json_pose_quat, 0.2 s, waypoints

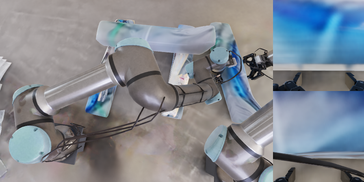R 563 -533 13, -11 37 -92, 96 29 0, 88. L 516 -378 14, 11 -36 -93, -96 -29 0, 87. Camera 80 34 937, 27 6 -96, 15 -99 -2
{"right": {"position": [0.563, -0.533, 0.013], "rotation": [0.155, -0.584, -0.788, -0.117], "gripper": 0.088}, "left": {"position": [0.516, -0.378, 0.014], "rotation": [0.115, 0.789, -0.583, 0.155], "gripper": 0.087}}

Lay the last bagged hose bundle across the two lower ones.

{"right": {"position": [0.559, -0.516, 0.005], "rotation": [0.156, -0.584, -0.788, -0.117]}, "left": {"position": [0.516, -0.378, 0.008], "gripper": 0.088}}
